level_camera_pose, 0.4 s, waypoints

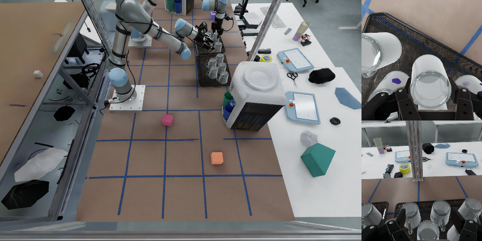R 237 783 1085, 84 54 0, -1 2 -100, 77. L 318 919 1415, 1 100 0, 55 0 -84, 61. Camera 1004, -2 88 48, 100 2 0
R559696521584554500499502400077 L580730604501600500555500416061

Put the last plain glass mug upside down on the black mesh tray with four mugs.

R559696520584554498497500400078 L580732604500600500555500416076
